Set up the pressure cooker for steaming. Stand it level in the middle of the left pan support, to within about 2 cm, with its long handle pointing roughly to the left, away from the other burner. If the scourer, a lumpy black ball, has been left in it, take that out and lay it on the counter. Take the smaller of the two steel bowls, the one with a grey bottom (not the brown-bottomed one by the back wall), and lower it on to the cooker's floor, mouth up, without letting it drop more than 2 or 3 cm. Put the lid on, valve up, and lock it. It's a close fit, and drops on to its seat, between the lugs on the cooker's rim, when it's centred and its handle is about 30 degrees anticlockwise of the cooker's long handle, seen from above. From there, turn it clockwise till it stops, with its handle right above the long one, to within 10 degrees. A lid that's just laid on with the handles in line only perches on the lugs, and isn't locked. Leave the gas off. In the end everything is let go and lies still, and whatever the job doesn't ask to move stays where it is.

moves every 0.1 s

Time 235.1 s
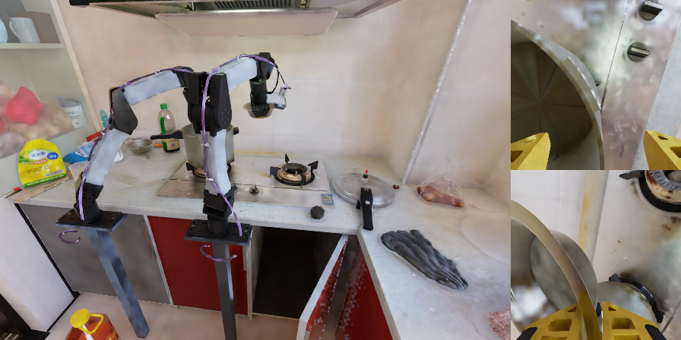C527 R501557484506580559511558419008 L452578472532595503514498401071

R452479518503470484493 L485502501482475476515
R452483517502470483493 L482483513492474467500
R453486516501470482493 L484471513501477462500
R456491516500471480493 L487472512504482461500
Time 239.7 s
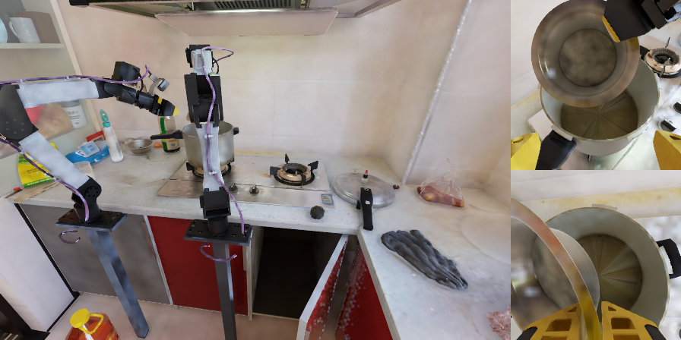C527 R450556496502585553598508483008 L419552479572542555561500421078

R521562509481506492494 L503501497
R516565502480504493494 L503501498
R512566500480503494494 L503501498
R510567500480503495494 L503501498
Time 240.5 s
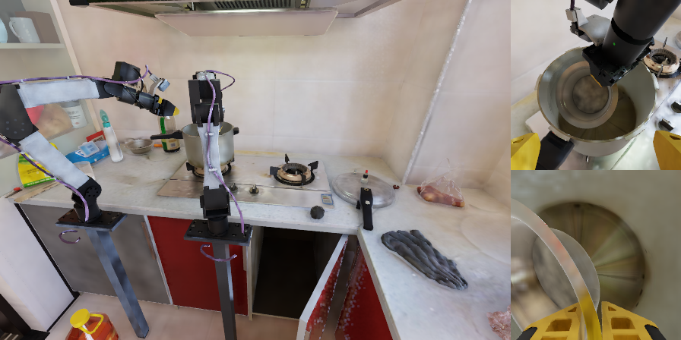C527 R452586499509596527598496480008 L420552479573541554560499420078

R503545505493505502494
R503543503492505502494
R504545501491506502494
R504547499490506502494
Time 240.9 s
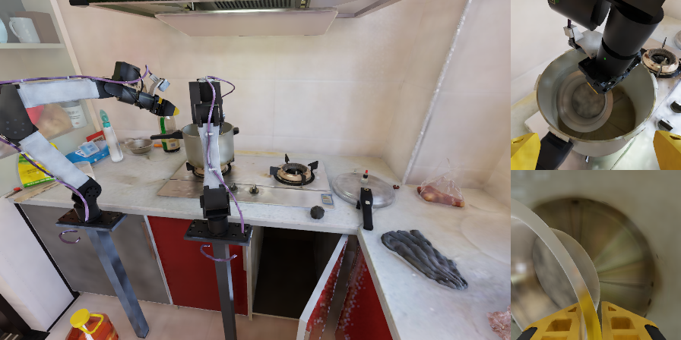C527 R452593501509597524598496480008 L420552479573541554559499420078

R505541497491506501494
R505532497493505501494
R506528498495504500514
R507529499495503499509
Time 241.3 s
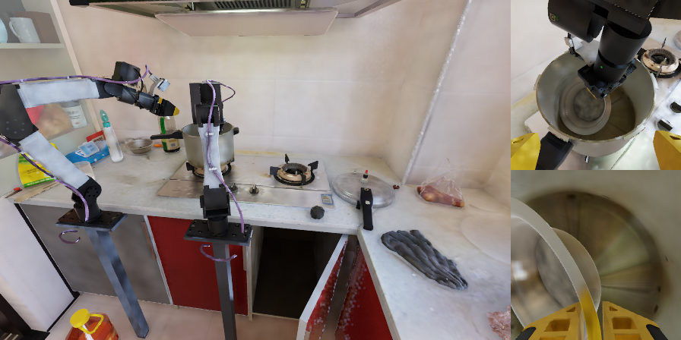C527 R452597501509597522598496479013 L420552479573541554559499420078

R508532498494503497522
R508534496494502496513
R508537494493502496524
R509539492492501495516
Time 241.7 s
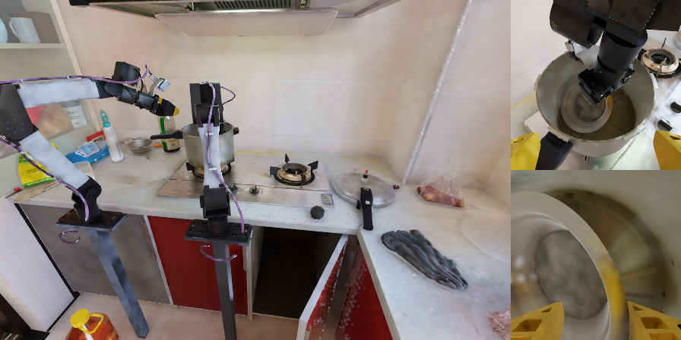C527 R452600501509597521598495479042 L420552479573541554559499420078

R508533494493501495508
R508529495493501495500
R505499492496500495500
R504470489498500495500
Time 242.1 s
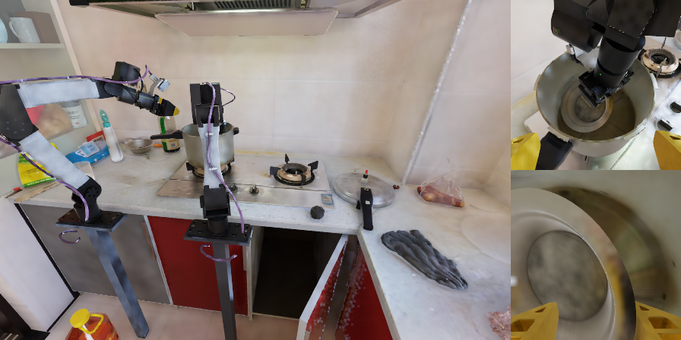C527 R452601501510597521598494479046 L420552479573541554559499420078

R505449491505500496500
R505437492510500498500
R505435490514501499500
R506430492517501500500
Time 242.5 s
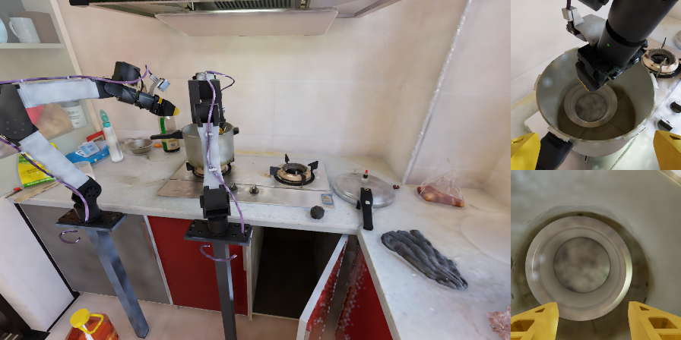C527 R452582502508594533598499479046 L420552479573541554559499420078

R519435495519500501500
R533443495518500502500
R556457489514500501509
R575470485511502500509
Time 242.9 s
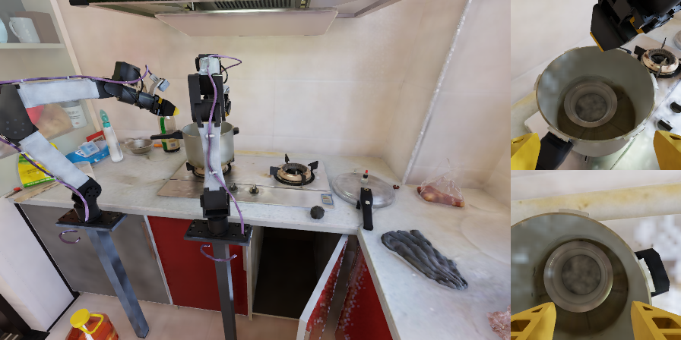C527 R463563499507586551598504478052 L420552479573541554559499420078

R583483478508502499529
R579489475507501499525
R576497474507500500513
R575502474507500501500
